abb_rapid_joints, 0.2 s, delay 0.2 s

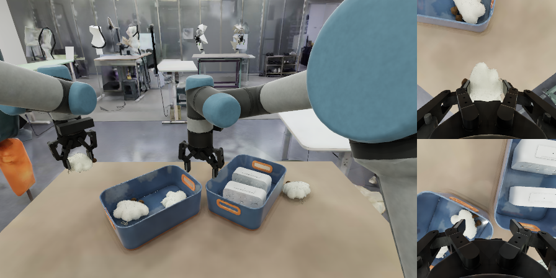R joints -155 -59 81 -112 -90 48, 558 3 136, -1 0 -100, -39 -92 0, 85. L joints -193 -73 98 -115 -90 118, 592 409 159, -1 0 -100, -75 67 0, 59. Camera -64 -27 554, 90 1 -43, 1 -100 0
T_ROB_R: MoveAbsJ [-154.6,-59.0,81.0,-111.8,-89.7,48.1], vmax, fine, tool0;
T_ROB_R: g_MoveTo 84.9;
T_ROB_L: MoveAbsJ [-193.2,-73.2,98.4,-115.0,-90.0,118.4], vmax, fine, tool0;
T_ROB_L: g_MoveTo 59.2;

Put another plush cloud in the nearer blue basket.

T_ROB_R: MoveAbsJ [-165.3,-64.5,90.0,-115.4,-89.9,54.4], vmax, fine, tool0;
T_ROB_R: g_MoveTo 85.0;
T_ROB_L: MoveAbsJ [-205.7,-71.9,96.6,-114.6,-90.2,97.0], vmax, fine, tool0;
T_ROB_L: g_MoveTo 49.2;
